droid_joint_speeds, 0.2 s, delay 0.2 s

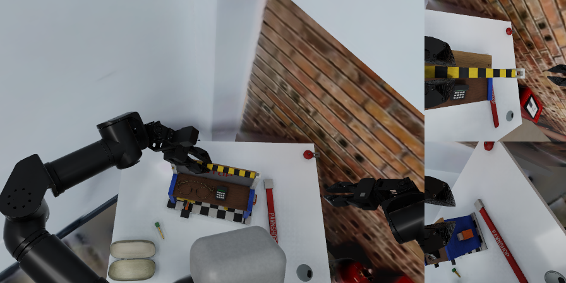R joints 52 -76 -55 -123 137 -45 -58, 352 -352 230, 21 55 -81, -84 52 14, 23. L joints -109 52 -115 -105 61 17 -49, 427 47 268, -13 -69 -72, -98 18 0, 18. Camera 75 47 1248, 41 -1 -91, 1 -100 2

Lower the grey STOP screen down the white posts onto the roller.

[0.00, 0.00, 0.00, 0.00, 0.00, 0.00, 0.00, 0.74, 0.04, -0.01, -0.01, 0.02, -0.02, -0.03, 0.02, 1.00]
